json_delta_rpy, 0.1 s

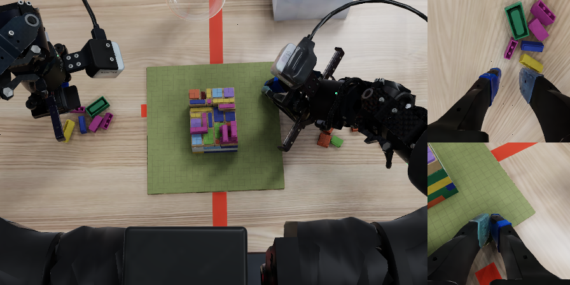R 317 -77 13, 41 67 -62, 85 -53 0, 0. L 296 211 44, 0 0 -100, -97 -26 0, 19. Camera -15 -2 849, 29 1 -96, -3 -100 -1

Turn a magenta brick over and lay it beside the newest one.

{"left": {"position": {"x": 0.0, "y": 0.7, "z": -0.6}, "rotation": {"roll": 0.2, "pitch": 0.1, "yaw": -0.3}, "grip": 0.21}}
